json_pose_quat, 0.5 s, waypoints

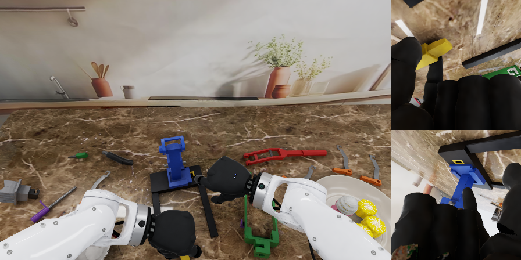R 469 -51 72, -3 50 -86, -72 -61 -33, 46, tips -8 -118 205, 7 -175 197, -25 -133 94, -8 -135 88, 8 -125 80. L 319 17 18, -35 -14 -93, 36 -93 0, 17, tips -4 136 197, 4 157 187, -23 131 94, -13 128 84, 4 124 76. Camera 160 -10 625, 69 0 -73, 0 -100 0
{"right": {"position": [0.469, -0.051, 0.072], "rotation": [0.235, -0.889, 0.376, 0.115], "gripper": 0.046, "thumb": [-0.008, -0.118, 0.205], "index": [0.007, -0.175, 0.197], "middle": [-0.025, -0.133, 0.094], "ring": [-0.008, -0.135, 0.088], "little": [0.008, -0.125, 0.080]}, "left": {"position": [0.319, 0.017, 0.018], "rotation": [0.036, 0.965, 0.179, -0.189], "gripper": 0.017, "thumb": [-0.004, 0.136, 0.197], "index": [0.004, 0.157, 0.187], "middle": [-0.023, 0.131, 0.094], "ring": [-0.013, 0.128, 0.084], "little": [0.004, 0.124, 0.076]}}

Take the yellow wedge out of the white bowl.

{"left": {"position": [0.319, 0.016, 0.013], "rotation": [0.037, 0.965, 0.180, -0.190], "gripper": 0.000}}
